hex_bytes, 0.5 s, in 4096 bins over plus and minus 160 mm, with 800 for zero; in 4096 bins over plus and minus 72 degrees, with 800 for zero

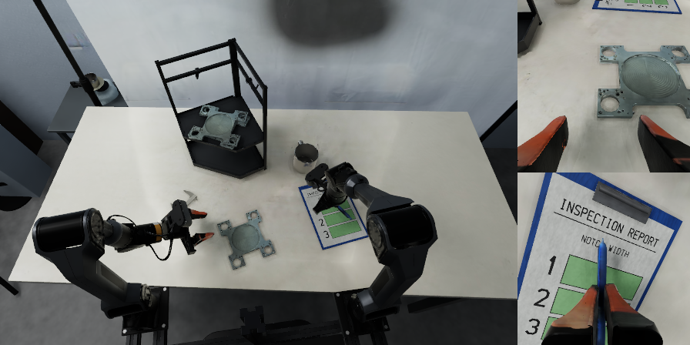R 225 871 417, 13 98 15, 80 -20 57, 8. L -181 872 339, 78 54 32, 38 0 -92, 64. Camera 920, -2 86 52, 100 2 0

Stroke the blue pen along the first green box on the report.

8587E577D6E86CD40CFFF800800800800800800588
